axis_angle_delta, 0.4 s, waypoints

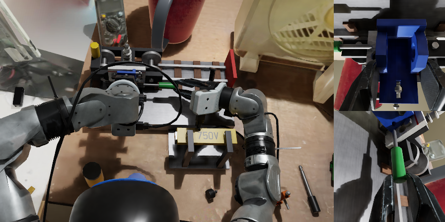R 395 -104 78, 44 85 -29, 66 -8 74, 14. L 385 13 104, 71 -2 -71, 4 100 0, 39. Camera -3 -2 716, 46 -10 -88, -5 -99 9

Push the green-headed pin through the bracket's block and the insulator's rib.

right position: 0.0 1.0 0.2; rotation: 0.01 -0.88 0.48 0.9; gripper: 0.0
left position: 0.0 0.0 0.0; rotation: 0.22 0.97 -0.14 0.1; gripper: 0.0
